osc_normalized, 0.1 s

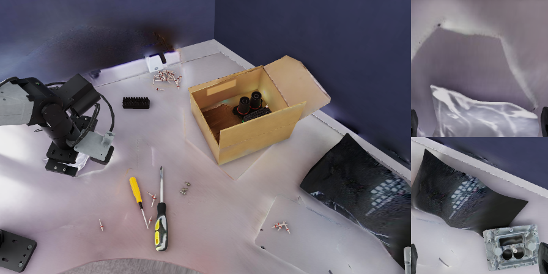R 270 -446 299, 45 -1 -89, -2 -100 1, 98. L 248 294 27, 3 -1 -100, -100 -8 -3, 98. Camera -24 -103 811, 46 14 -88, 29 -96 0

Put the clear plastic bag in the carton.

[0.000, 0.000, 0.000, 0.000, 0.000, 0.000, -1.00, -0.002, -0.001, -0.017, 0.001, 0.005, 0.000, -1.00]
